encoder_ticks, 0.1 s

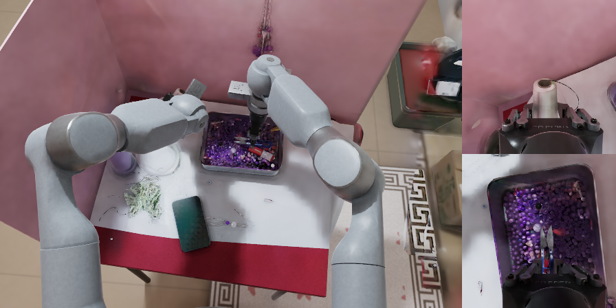R joints 27 91 -100 36 50 -34 -71, 620 -44 60, -8 4 -100, 99 -14 -9, 21. L joints -41 -76 121 -74 -138 23 -34, 717 207 88, 59 25 -77, -26 -84 -47, 41. Camera 60 2 1151, 42 1 -91, 8 -100 2
2354,3089,911,2460,2617,1660,1238,21,1581,1180,3424,1207,483,2310,1667,41

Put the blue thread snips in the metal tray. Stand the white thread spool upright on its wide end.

2349,3073,929,2459,2616,1672,1268,9,1593,1190,3398,1155,430,2194,1569,37
